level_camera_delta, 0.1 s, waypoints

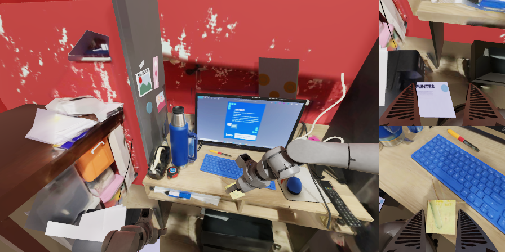R 212 640 456, -16 91 38, 92 0 38, 77. L -190 860 374, 1 88 47, 100 0 -3, 119. Base. Camera 657, 0 53 85, 100 1 0

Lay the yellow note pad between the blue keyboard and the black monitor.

R501500500500499500492 L500500500 B500500499
